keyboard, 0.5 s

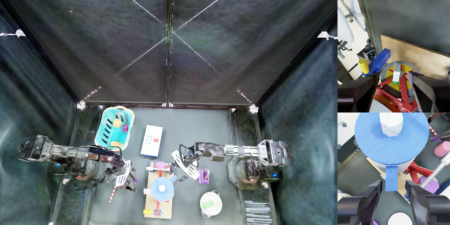R 49 989 156, -40 84 -36, -67 0 74, 37. L -149 1087 128, 41 78 -48, 6 50 86, 42. Camera 1247, 2 90 44, 100 -2 0

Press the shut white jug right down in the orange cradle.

R> d14 r29 w10 l1 L> d37 f1 s1 e1
